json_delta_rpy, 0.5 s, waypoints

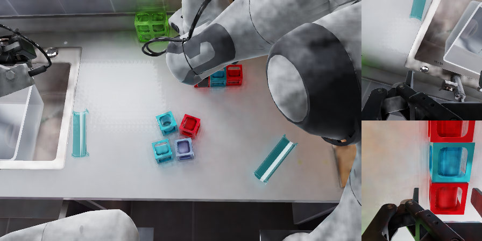R 497 9 41, 1 1 -100, -100 0 -1, 71. L 349 402 314, 27 11 -96, -39 92 0, 88. Camera -2 2 912, 37 7 -92, 2 -100 -7

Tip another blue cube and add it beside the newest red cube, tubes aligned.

{"right": {"position": {"x": -17.2, "y": 27.4, "z": 50.1}, "rotation": {"roll": -11.1, "pitch": 0.6, "yaw": -13.9}, "grip": 0.80}, "left": {"position": {"x": 0.0, "y": 0.1, "z": 0.0}}}
